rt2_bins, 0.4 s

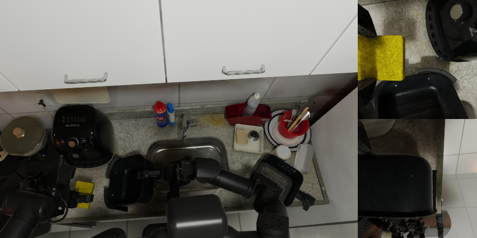R 298 189 169, 4 74 -67, 7 66 74, 90. L 239 443 225, 25 -8 -96, -24 -97 2, 65. Camera 40 38 1377, 42 -2 -91, -6 -100 0

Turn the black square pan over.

0 128 128 128 128 128 128 50 128 128 128 128 128 128 111
